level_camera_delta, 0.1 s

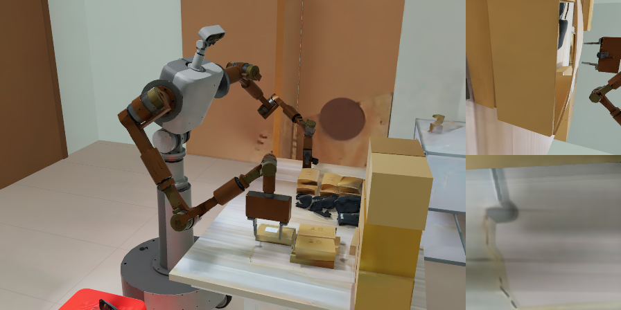R 126 831 1452, 0 100 0, 95 0 -32, 84. L 358 826 2059, -15 31 -94, -6 -95 -30, 83. Base. Camera 892, 0 34 94, 100 0 0

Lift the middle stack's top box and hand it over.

R500500500500500500501 L501500509500500500501
